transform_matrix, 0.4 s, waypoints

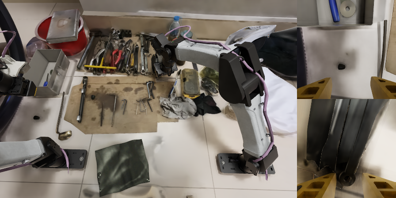R 432 -54 19, 29 9 -95, 32 -95 1, 29. L 225 498 154, 18 13 -98, 4 -99 -13, 44. Camera -32 2 617, 46 2 -89, 3 -100 -1
right matrix: 0.900 0.323 0.291 0.432 0.310 -0.946 0.092 -0.054 0.305 0.008 -0.952 0.019; gripper: 0.029
left matrix: 0.984 0.035 0.177 0.225 0.012 -0.991 0.132 0.498 0.180 -0.128 -0.975 0.154; gripper: 0.044

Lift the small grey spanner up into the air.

right matrix: 0.900 0.323 0.292 0.432 0.310 -0.946 0.092 -0.054 0.306 0.007 -0.952 0.019; gripper: 0.028
left matrix: 0.978 -0.005 0.208 0.197 -0.019 -0.998 0.068 0.512 0.208 -0.070 -0.976 0.122
